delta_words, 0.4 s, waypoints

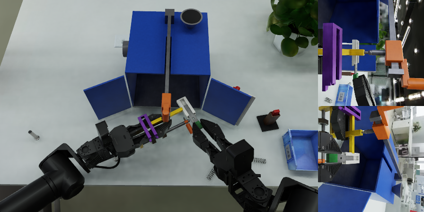R 106 691 293, -41 38 83, 89 -1 45, 19. L 12 734 330, 89 2 46, 46 0 -89, 12. Camera 871, -1 89 46, 100 1 0

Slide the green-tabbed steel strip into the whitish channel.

R left 5 down 1 away 11 tipaway 0 close 19 L right 0 tipaway 0 close 12
